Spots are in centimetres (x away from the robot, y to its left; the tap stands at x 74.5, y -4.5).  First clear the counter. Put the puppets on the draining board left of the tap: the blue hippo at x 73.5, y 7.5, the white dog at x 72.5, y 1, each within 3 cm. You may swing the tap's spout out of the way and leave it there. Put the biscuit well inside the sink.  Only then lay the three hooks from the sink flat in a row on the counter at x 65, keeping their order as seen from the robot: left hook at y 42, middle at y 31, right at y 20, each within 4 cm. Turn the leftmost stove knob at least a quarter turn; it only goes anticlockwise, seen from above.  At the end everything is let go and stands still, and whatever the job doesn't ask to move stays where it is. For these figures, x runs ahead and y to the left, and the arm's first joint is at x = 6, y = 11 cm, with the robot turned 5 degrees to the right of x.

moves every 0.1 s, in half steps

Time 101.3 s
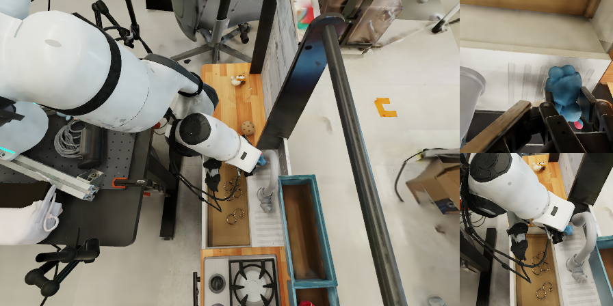C571 R520682302547588509483499599033e430540290

R519516496
R514508495
R511504495
R507504495497502499524
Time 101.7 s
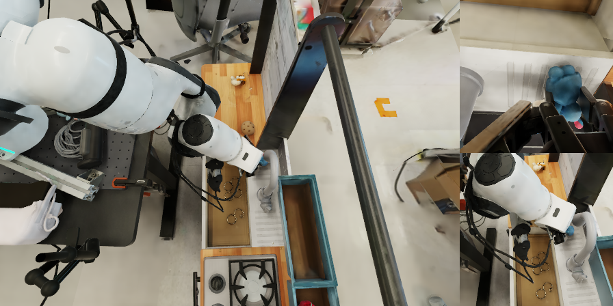C571 R521683302548587509484499599033e431542290

R505506497497502499524
R503506498497502499524
R503504498500502500516
R502502499500502500506
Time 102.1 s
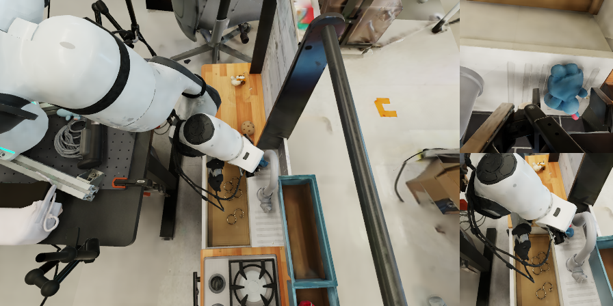C571 R522684302548588508484500599057e431542292

hold
hold
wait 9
R489482498
R481466496
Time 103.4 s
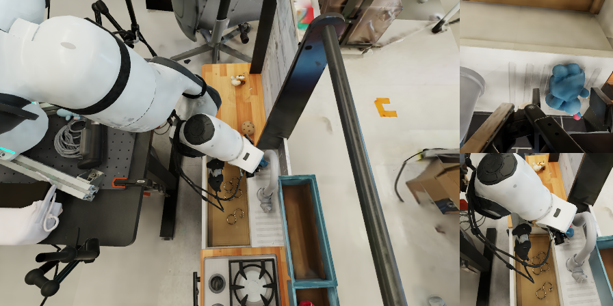C571 R522684302548587507485500599057e431542292

R465440502
R448418506
R441422531502492506500
R438434555505486511500
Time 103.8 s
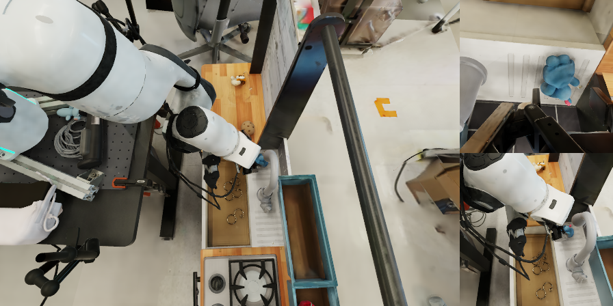C571 R519677304548587508484500599057e430535292

R435452596507476517510
R430468628510470522510
R431474654509466523507
R436476668506466520500
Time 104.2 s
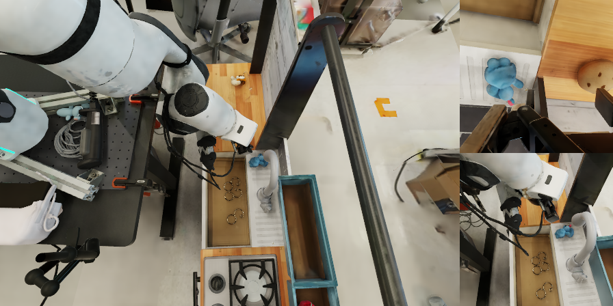C571 R511674323539591517473493596067e429528297

R445478674504466517500
R451480676502468513500
R459482674500468510500
R466484669498468508500
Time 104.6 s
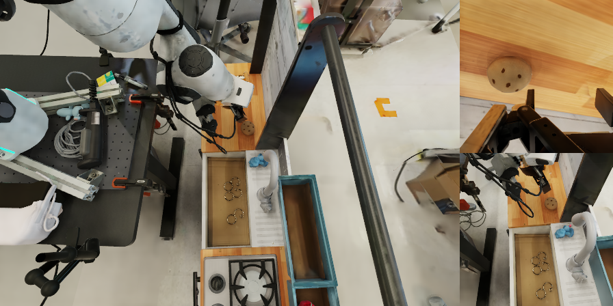C571 R505673352530592525458489590067e429526310

R474488653496470505500
R484490642495472503500
R490492616495478503500
R495494598495482503500
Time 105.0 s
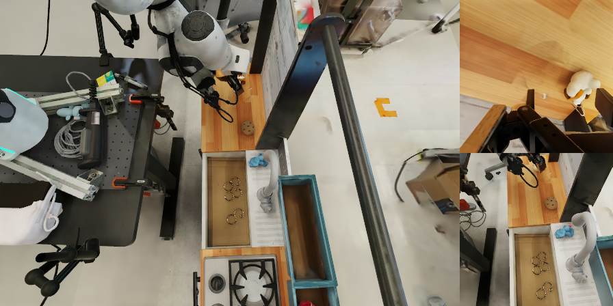C571 R501672375525593528446490583067e428526324

R499496566497486502500
R502498542497490502500
R504502517498494504500
R504504502
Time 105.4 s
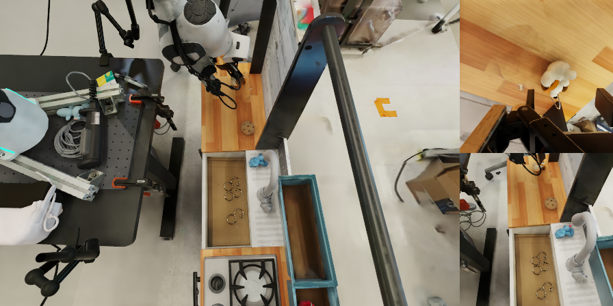C571 R501671383524593528442490581067e427526330

R504506495
R504506495
R502506496
R502504499
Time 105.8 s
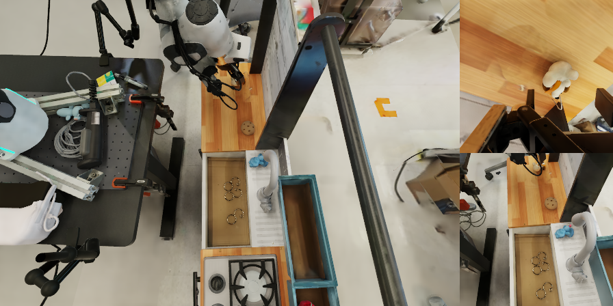C571 R501671383523593528442490581067e427526330

hold
hold
hold
hold
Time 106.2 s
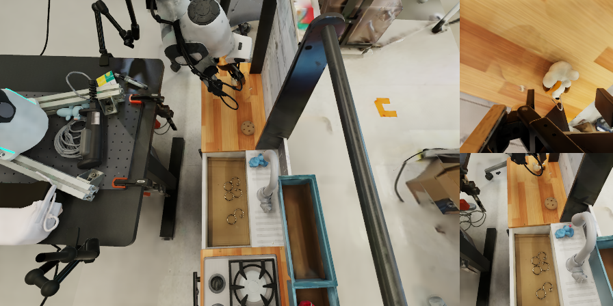C571 R501671383522593528442490581067e427526330

hold
hold
R502514503500502500500
R504530509
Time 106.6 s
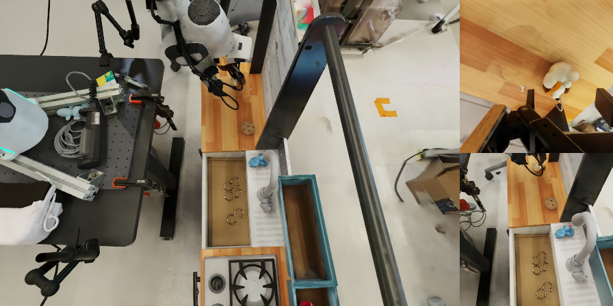C571 R501672383522594528442490581067e428527330

R510550518
R516566523
R517566525
R519562524
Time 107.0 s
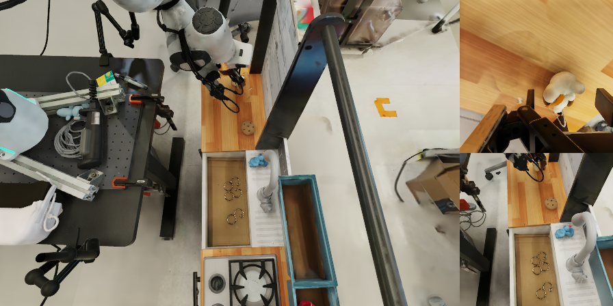C571 R502680385521594528442489581067e429534332

R519548521
R519538516
R516522513
R511512509
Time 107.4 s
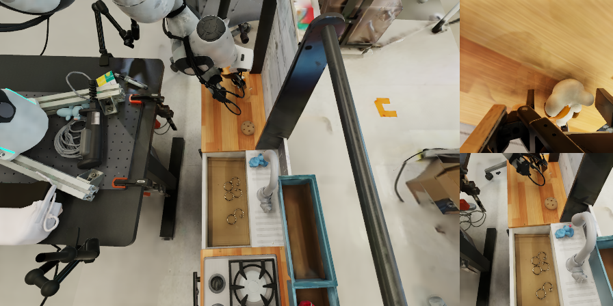C571 R504686387522594528442489581067e431540333

R507504507
R505500504
R502500503499504498460
R502500503499504498460
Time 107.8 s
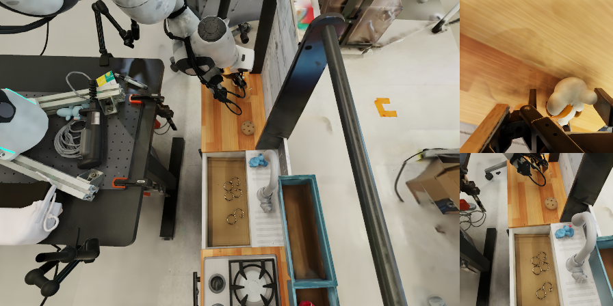C571 R505686387522594528442490581058e431541334

R501502504499502498460
R501500504499502498460
R501500502502502499460
R500500500502502499462
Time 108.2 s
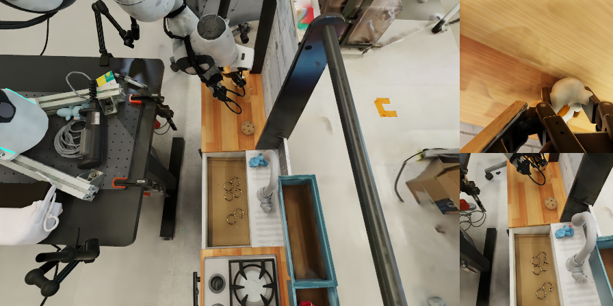C571 R505686388522594527443490582038e430541335

R495488493502500499462
R493474490502500499462
R489456484
R481438479
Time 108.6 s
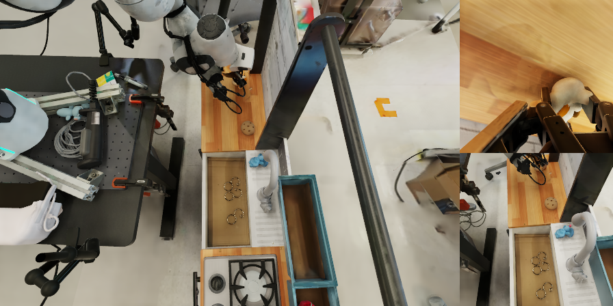C571 R505685387524593527443491582038e430540335

R476436480
R473438482
R474452486
R474466491
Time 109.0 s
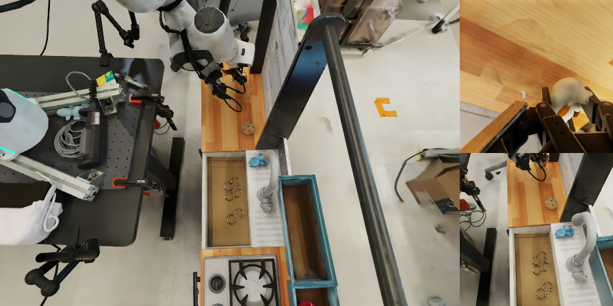C571 R505679385524593527443491582038e429535333

R475476493
R478482496
R482484495
R489488495
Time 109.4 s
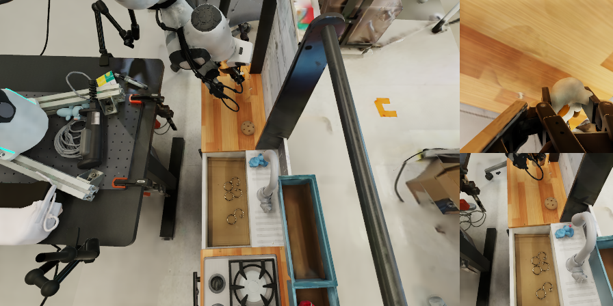C571 R503677385523593528444490582038e429532332

R495492496
hold
hold
R504504502
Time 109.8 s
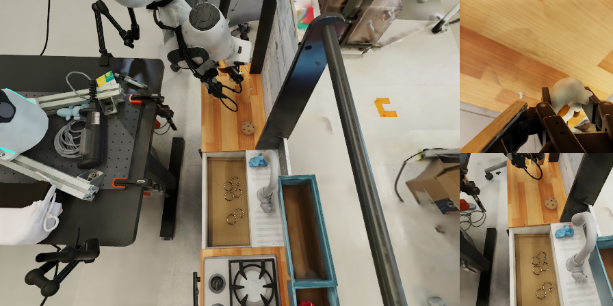C571 R502676384523593528444489582038e429531331

R504504502
R504504502
R504504502
R504504502
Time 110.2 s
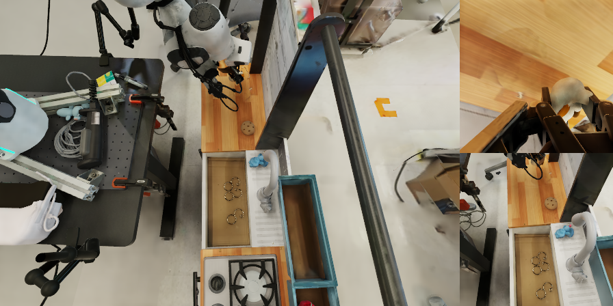C571 R502676384523593528443490582038e428530331

R504504502
R504504502
R504504502
R499490496
R496474491
R489470466498506501490
R482466442498510504490
R473466400497518507490
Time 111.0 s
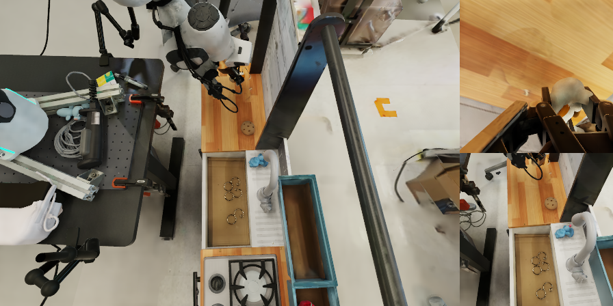C571 R502674381524593527444490583038e428528329

R464468367497526509490
R456468341498534511490
R450466328498538511490
R450466328497540514490
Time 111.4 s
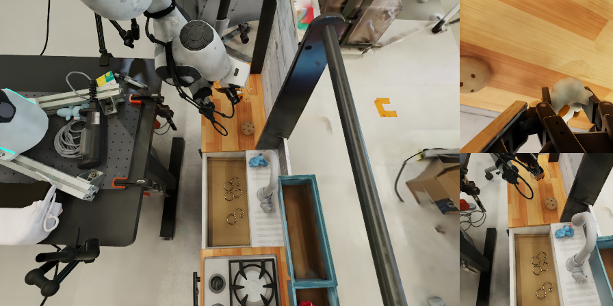C571 R500672357524595522457490590038e427522318

R451466330497542514490
R461470333498542511490
R470474332498542508490
R484482332499540503490
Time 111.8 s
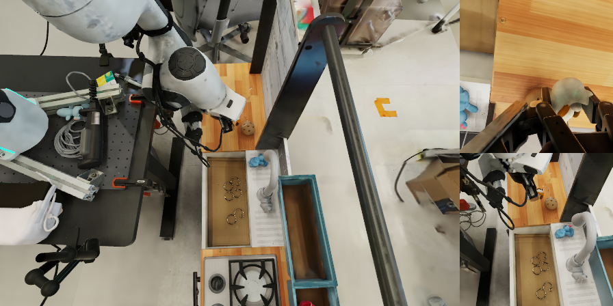C571 R496670331524596516474490596038e425517306

R496488331499538498490
R512498334498540494490
R526504339497540492490
R543514357498534489490
